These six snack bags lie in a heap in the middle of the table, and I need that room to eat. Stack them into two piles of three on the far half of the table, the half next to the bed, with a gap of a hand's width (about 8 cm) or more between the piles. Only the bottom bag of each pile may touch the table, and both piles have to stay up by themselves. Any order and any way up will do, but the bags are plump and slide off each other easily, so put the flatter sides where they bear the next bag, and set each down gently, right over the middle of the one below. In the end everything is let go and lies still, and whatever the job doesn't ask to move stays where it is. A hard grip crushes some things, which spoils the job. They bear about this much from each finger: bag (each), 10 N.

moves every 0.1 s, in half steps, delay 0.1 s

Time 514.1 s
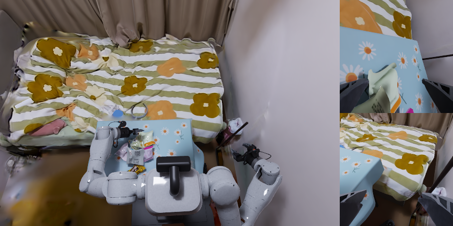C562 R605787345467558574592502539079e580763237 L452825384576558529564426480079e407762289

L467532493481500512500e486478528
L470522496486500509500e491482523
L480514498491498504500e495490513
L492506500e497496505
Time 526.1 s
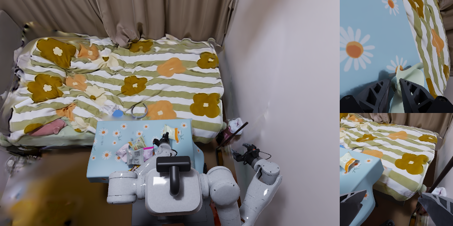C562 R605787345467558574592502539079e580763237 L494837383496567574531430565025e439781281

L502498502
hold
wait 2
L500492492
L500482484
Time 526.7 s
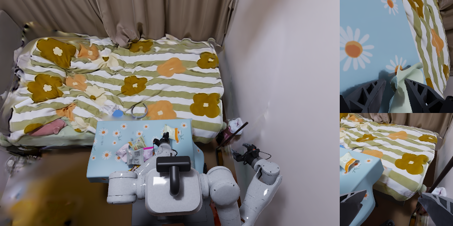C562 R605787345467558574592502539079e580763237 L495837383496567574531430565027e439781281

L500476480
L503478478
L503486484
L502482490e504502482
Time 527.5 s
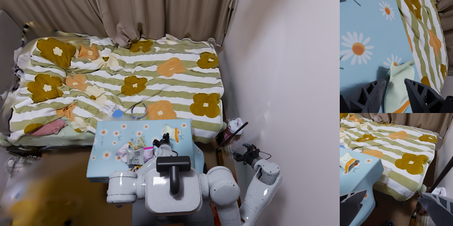C562 R605787345467558574592502539079e580763237 L495827378496567574531430565027e438781278

L502470492
L501474494
L503474497
L500472498
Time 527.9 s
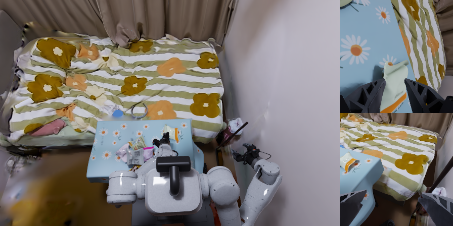C562 R605787345467558574592502539079e580763237 L495822377496567574531430565027e437781278

L502468498
L500468500
L500468500
L500466500e507502495
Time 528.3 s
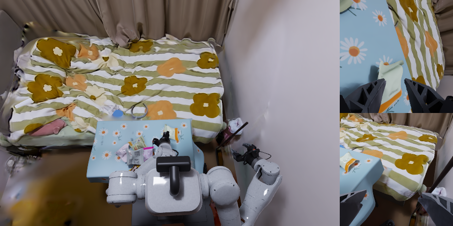C562 R605787345467558574592502539079e580763237 L495816377496567574531430565027e437780278

L502466500e510502494
L502480500
L500480500502500500540
L500474500502500500540
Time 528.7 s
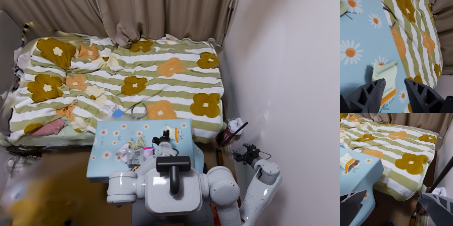C562 R605787345467558574592502539079e580763237 L495812377496567574531430565041e438781278

L502466500500500500537
L502466500500500500518
L502466502502500498507e519504488
L502468502e524506483
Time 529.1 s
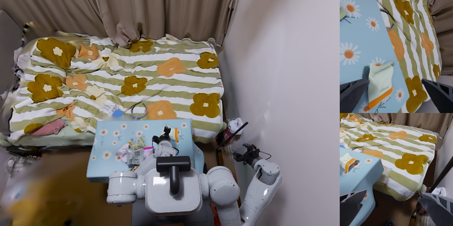C562 R605787345467558574592502539079e580763237 L495805377496566575532430564078e439781279

L500470498
L500480500
L500490502
L498496502e510502490
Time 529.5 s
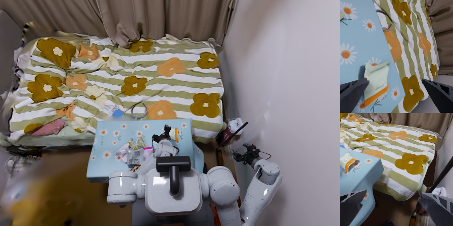C562 R605787345467558574592502539079e580763237 L495802377496567575531430564078e442782277

Le511502488
hold
hold
hold
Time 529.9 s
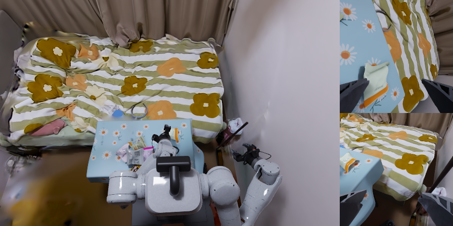C562 R605787345467558574592502539079e580763237 L495801377496566575531430564078e442782276

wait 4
L492500492502502500500
L483502484503504503500
L478506479502506502500
L478506479502506502500e480492459
L476504478503504503500e483492455
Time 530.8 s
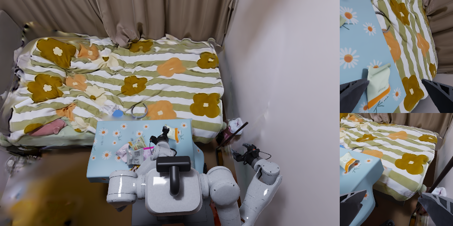C562 R605787345467558574592502539079e580763237 L491801374498564577535428561078e437780271

L476506476503504503500
L476506478503506503500
L481504484
L481504482502502502500
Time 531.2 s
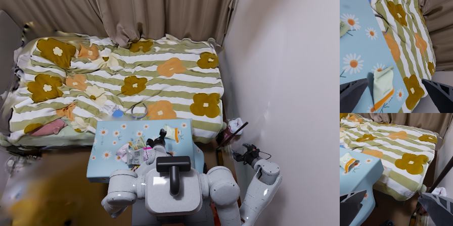C562 R605787345467558574592502539079e580763237 L487802370499562578538428558078e432778265

L480502481503504503500
L478506479503506503500
L476506478503506503500
L476506478503506503500
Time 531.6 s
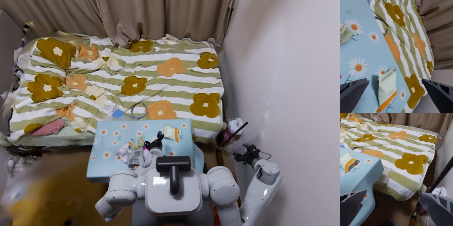C562 R605787345467558574592502539079e580763237 L483802366501559580541426554078e425774260

L476506478503506503500
L476504478503506503500e470474471
L483504482e482482478
L483506482502504502500
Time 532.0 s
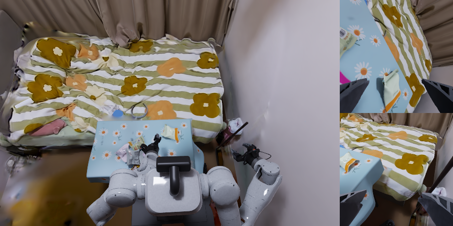C562 R605787345467558574592502539079e580763237 L479803363503557582544426550078e418769255

L480504481503506503500
L476506478503506505500
L476506478503506505500
L476506478503506503500
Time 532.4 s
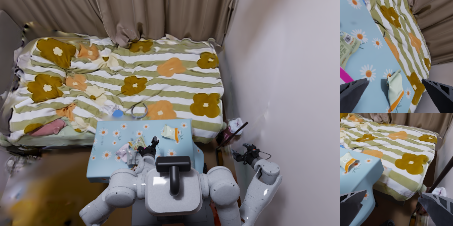C562 R605787345467558574592502539079e580763237 L475803359506554584548425545078e412763252

L476506478503506503500
L476506478503506505500
L485504484
L485504484503504503500
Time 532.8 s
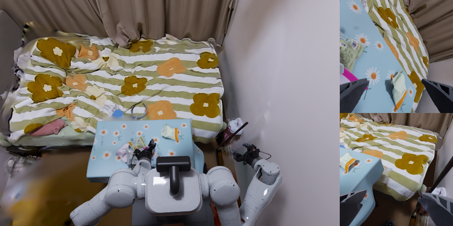C562 R605787345467558574592502539079e580763237 L471804356507553585552425542078e405755250

L481502484505506503500
L474508478503506505500
L474508478503506505500
L476508476503506505500
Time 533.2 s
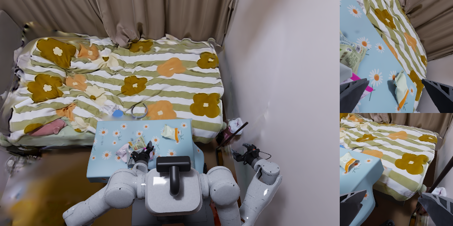C562 R605787345467558574592502539079e580763237 L467803352510549587555425536078e400748250

L476508476503506505500
L474508478503506505500
L483508486
L483508486502504502500
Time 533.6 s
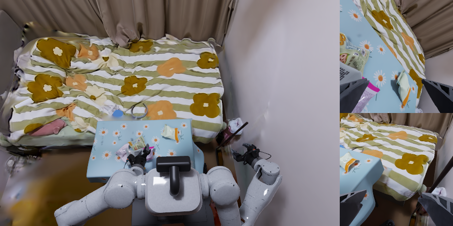C562 R605787345467558574592502539079e580763237 L464804349513547588558425532078e395740251

L479504483503506503500
L474508478505508505500
L474508478505508505500e489464495
L473512476503506505500e492468492
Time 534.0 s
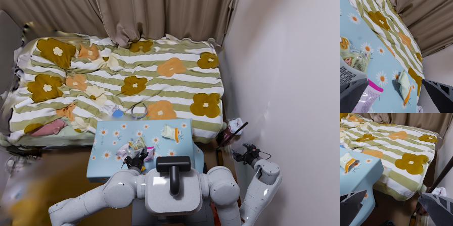C562 R605787345467558574592502539079e580763237 L460804346517543589561425524078e391734252

L472510478503504505500
L474510478503506505500
L474508478503508505500
L474508478503506507500e495472493
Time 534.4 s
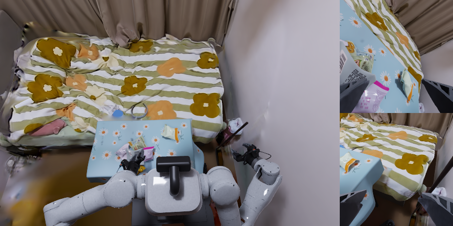C562 R605787345467558574592502539079e580763237 L455804341520540590564425519078e389727252

L474508478503506507500e502478482
L472508478503506505500
L472510478503506505500
L474508478505506505500
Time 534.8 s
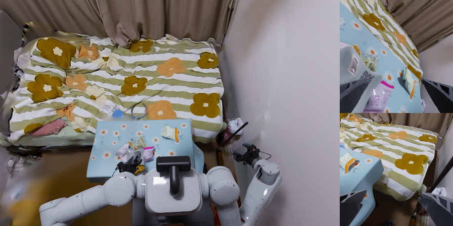C562 R605787345467558574592502539079e580763237 L451805337523537590567427513078e389723251

L474508478505506505500e507484477
L481508486e512492466
L478506487502502502500
L479502485503504503500
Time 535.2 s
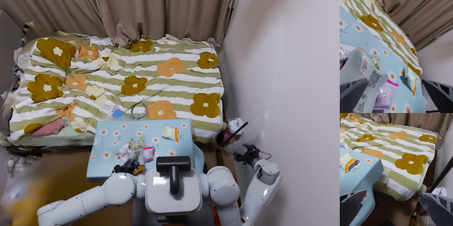C562 R605787345467558574592502539079e580763237 L448805334526535590568427508078e390720248

L472508479503506505500e517490461
L472508479503506505500e524492448
L467508481505504505500
L471506481505504505500
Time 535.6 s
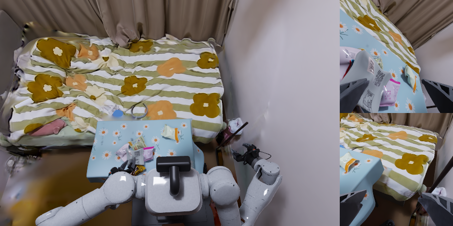C562 R605787345467558574592502539079e580763237 L444806330530532590570429502078e393718241

L472508479503504505500e522496464
L479506485e528500457
L478510489503502505500
L479516491505506505500
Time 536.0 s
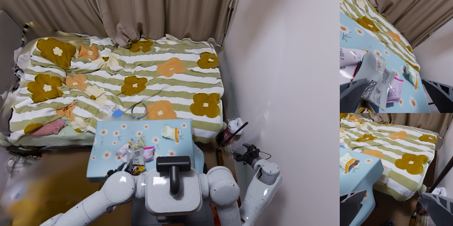C562 R605787345467558574592502539079e580763237 L440807327532531590572430499078e396718236

L476522489505506505500e516520481
L476522489505504503500e522522476
L473520490505504503500
L475520491503506505500
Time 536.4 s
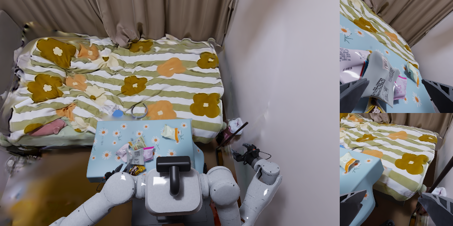C562 R605787345467558574592502539079e580763237 L436810325535528589573432492078e399721233

L480520489503504505500
L490520498e515524487
L499520506502502500500e517530487
L500516510
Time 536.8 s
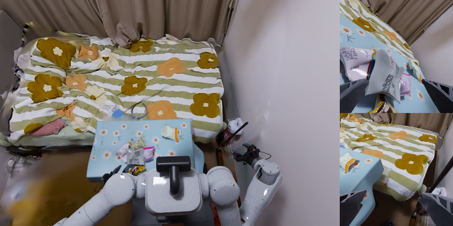C562 R605787345467558574592502539079e580763237 L434814324537527589574434489078e400724233

L500516510502502502500
L500516508
L501516506502502500500
L501514506
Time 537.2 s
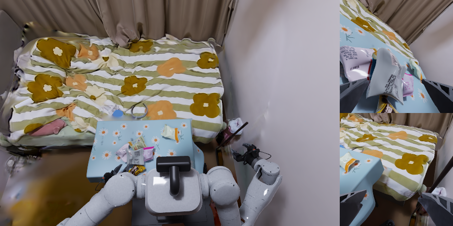C562 R605787345467558574592502539079e580763237 L434817326538526589574434487078e401728233

L501512504
L501510504502500502500
L501512504
L499510504
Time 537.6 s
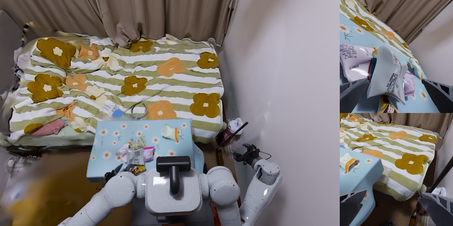C562 R605787345467558574592502539079e580763237 L435819327539526589575435486078e401731233

L499510504500502500500
L499510504
L499510504
L501510504502502502500
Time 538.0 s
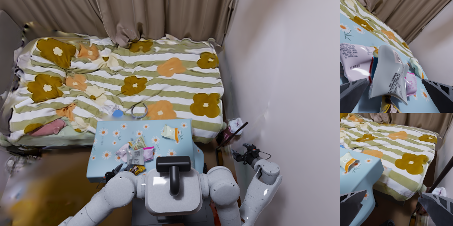C562 R605787345467558574592502539079e580763237 L435820328539525588575435485078e401733234

L501510504
L499508504
L501508504
L501510504
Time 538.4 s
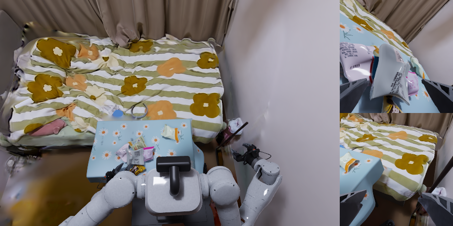C562 R605787345467558574592502539079e580763237 L435822329540525588575436484078e402734234

L500506502
L498504500
hold
hold
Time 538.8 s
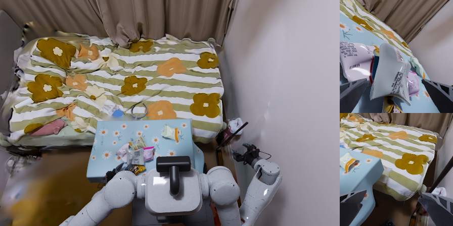C562 R605787345467558574592502539079e580763237 L435822329540525588575436484078e402736235

hold
L503506507
L507510516
L508510520500500498500
L506508518
L505508515498500498500
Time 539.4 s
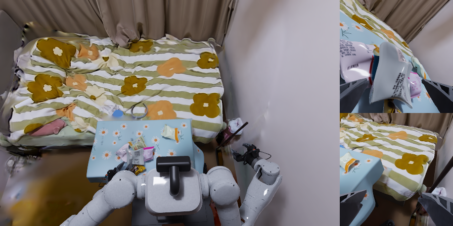C562 R605787345467558574592502539079e580763237 L437824332540525588575435484078e402738236

L505508513
L504506511
L502504511
L504504511
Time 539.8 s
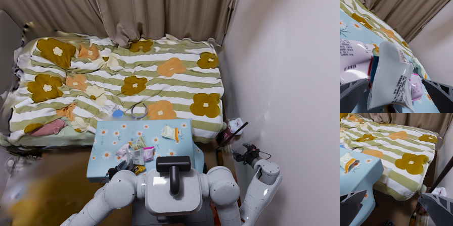C562 R605787345467558574592502539079e580763237 L438825334541525588574435485078e403740237

L504504511
L504504509
L503504507
L503502507
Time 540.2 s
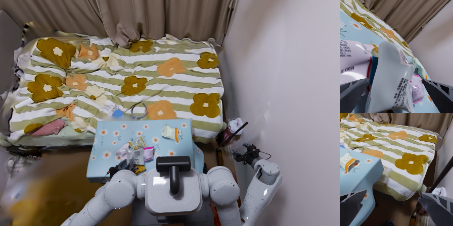C562 R605787345467558574592502539079e580763237 L439826336541525588574435484078e403741237

L502502509
L504502509
L504502509
L505504507
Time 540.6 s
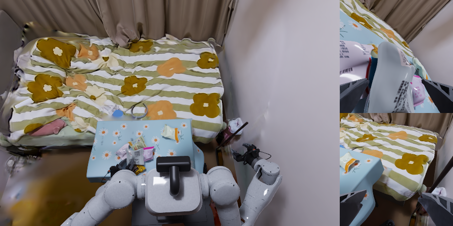C562 R605787345467558574592502539079e580763237 L439826338541525588574435485078e403742238

L505504507
L503504507
L502502509
L503502507
